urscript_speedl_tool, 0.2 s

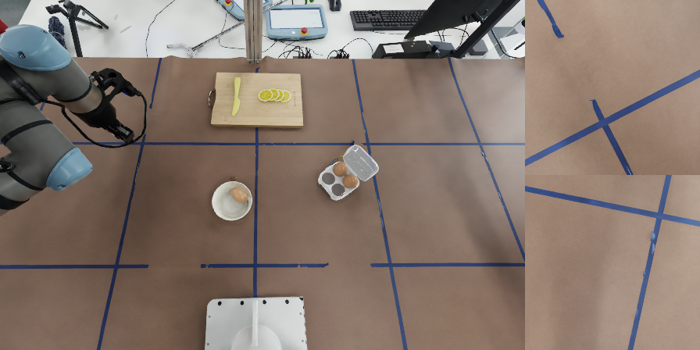R 750 509 208, 1 100 -4, 98 0 19, 88. L -402 571 331, -10 99 4, 86 10 -49, 32. Camera 689, 1 94 35, 100 -1 0

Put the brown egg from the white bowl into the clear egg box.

speedl(in_tool([0.000, 0.000, 0.000, 0.00, 0.00, 0.00]), a=5) # right
rq_move(0) # right
speedl(in_tool([0.047, 0.279, 0.020, -0.09, 0.02, 0.12]), a=5) # left
rq_move(161) # left
